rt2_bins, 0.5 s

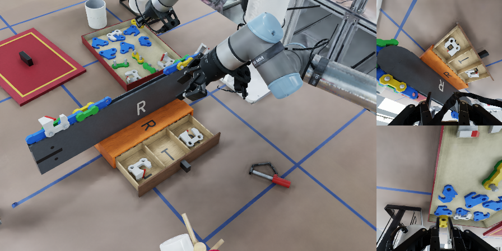R 203 -415 76, 7 -61 -79, 99 11 0, 23. L 420 71 204, 37 -51 -78, 67 72 -15, 55. Camera 936 621 904, -47 -46 -75, -75 66 7

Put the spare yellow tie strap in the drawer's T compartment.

0 128 128 128 128 128 128 255 120 142 193 109 39 68 94
